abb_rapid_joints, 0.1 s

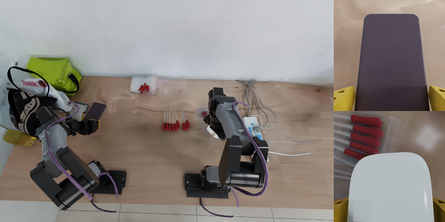R joints -1 83 53 -61 16 52, 227 -280 74, -2 -28 -96, -80 -57 18, 73. L joints 43 69 37 -37 38 49, 243 318 88, 63 -26 -73, -27 -96 11, 72. Camera -82 -38 842, 46 0 -89, 4 -100 2
T_ROB_R: MoveAbsJ [-1.3,83.2,53.4,-60.9,16.1,52.5], vmax, fine, tool0;
T_ROB_R: g_MoveTo 73.2;
T_ROB_L: MoveAbsJ [42.8,68.9,36.6,-36.7,38.1,48.9], vmax, fine, tool0;
T_ROB_L: g_MoveTo 71.8;

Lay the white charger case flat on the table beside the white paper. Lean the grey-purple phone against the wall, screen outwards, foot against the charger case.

T_ROB_R: MoveAbsJ [0.9,86.3,59.2,-61.5,8.4,33.3], vmax, fine, tool0;
T_ROB_R: g_MoveTo 53.9;
T_ROB_L: MoveAbsJ [39.7,67.9,41.8,-42.7,41.7,40.1], vmax, fine, tool0;
T_ROB_L: g_MoveTo 54.0;
